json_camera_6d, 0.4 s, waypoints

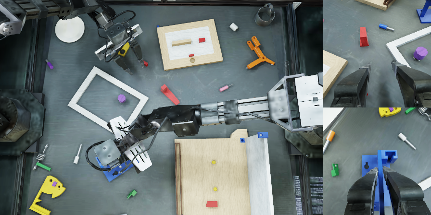R -134 143 754, -59 53 61, -55 -82 17, 6. L -79 -122 839, 51 79 33, -81 58 -13, 34. Camera 857, 0 -20 -98
{"right": {"position": [-0.134, 0.143, 0.754], "rotation": [-0.588, 0.232, -0.775, -0.549, -0.818, 0.171], "gripper": 0.006}, "left": {"position": [-0.079, -0.122, 0.839], "rotation": [0.293, 0.201, -0.935, -0.806, 0.578, -0.128], "gripper": 0.034}}

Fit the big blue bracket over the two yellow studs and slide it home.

{"right": {"position": [-0.133, 0.141, 0.739], "rotation": [-0.582, 0.235, -0.779, -0.555, -0.815, 0.169], "gripper": 0.000}, "left": {"position": [-0.079, -0.122, 0.839], "rotation": [0.293, 0.202, -0.935, -0.806, 0.578, -0.127], "gripper": 0.034}}
